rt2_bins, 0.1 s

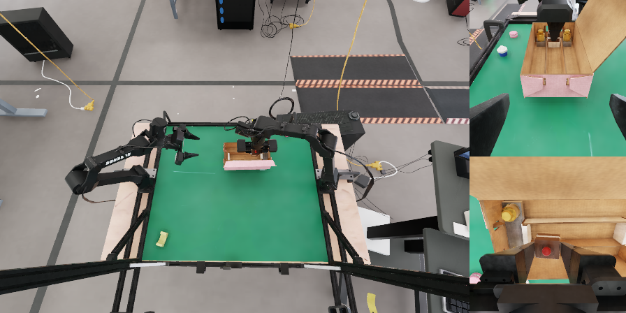R 138 -98 109, 1 2 -100, -2 100 2, 36. L 131 181 185, 3 -92 -38, -100 -3 -1, 79. Camera -302 -5 1027, 41 1 -91, 1 -100 -1

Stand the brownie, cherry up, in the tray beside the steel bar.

0 128 128 126 127 128 128 149 128 128 128 128 128 128 1
